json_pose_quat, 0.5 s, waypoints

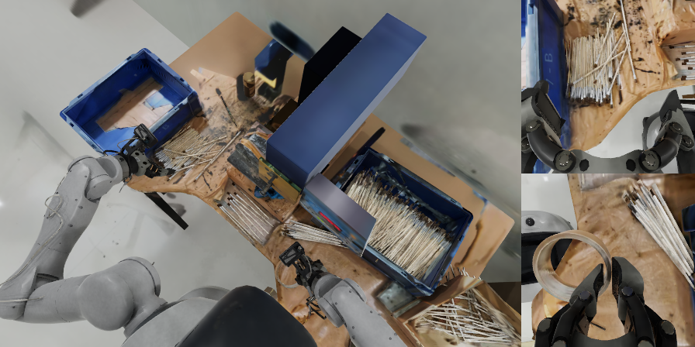R 341 11 92, 10 53 -84, 99 -13 4, 9. L 277 552 170, 75 -4 -66, -6 -100 -1, 119. Camera 180 28 1205, 25 23 -94, 69 -72 0
{"right": {"position": [0.341, 0.011, 0.092], "rotation": [0.170, -0.716, -0.639, -0.225], "gripper": 0.009}, "left": {"position": [0.277, 0.552, 0.170], "rotation": [0.008, 0.910, -0.032, 0.414], "gripper": 0.119}}

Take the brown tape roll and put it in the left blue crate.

{"right": {"position": [0.346, 0.101, 0.096], "rotation": [0.186, -0.760, -0.561, -0.268], "gripper": 0.000}, "left": {"position": [0.271, 0.460, 0.160], "rotation": [0.016, 0.878, -0.106, 0.466], "gripper": 0.120}}
